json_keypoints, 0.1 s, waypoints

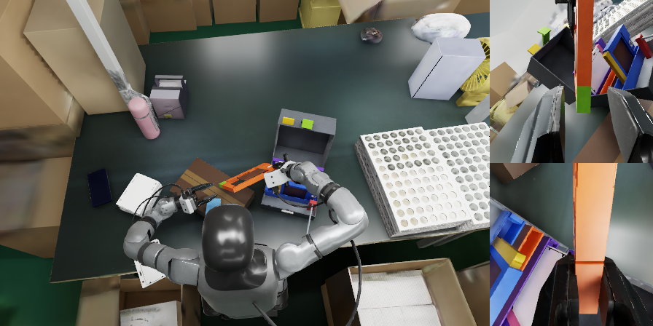R 332 -134 207, 50 43 -75, 73 27 63, 14. L 271 82 188, 28 -96 10, -73 -28 -63, 33. Camera -131 -30 1120, 47 0 -88, -5 -100 -2
{"right": {"points": [272.1, -185.5, 297.5, 319.7, -138.7, 196.4, 344.3, -129.5, 217.8]}, "left": {"points": [237.4, 196.4, 175.7, 251.6, 74.4, 171.0, 289.9, 89.0, 204.2]}}

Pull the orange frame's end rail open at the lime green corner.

{"right": {"points": [272.6, -185.0, 298.1, 324.8, -136.6, 201.0, 339.3, -131.1, 213.6]}, "left": {"points": [241.8, 175.7, 177.5, 256.6, 54.0, 172.3, 294.0, 68.1, 204.9]}}
